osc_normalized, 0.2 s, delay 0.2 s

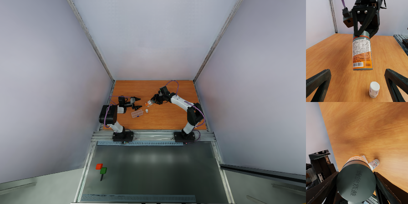R 321 3 165, 18 70 -69, -20 -66 -73, 50. L 302 141 157, 22 -97 -8, -98 -22 -1, 82. Camera -162 6 967, 50 0 -86, 0 -100 0

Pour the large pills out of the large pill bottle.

[-0.002, 0.002, 0.001, 0.000, 0.000, 0.000, 0.83, -0.001, 0.002, -0.005, -0.002, 0.005, 0.002, -0.76]
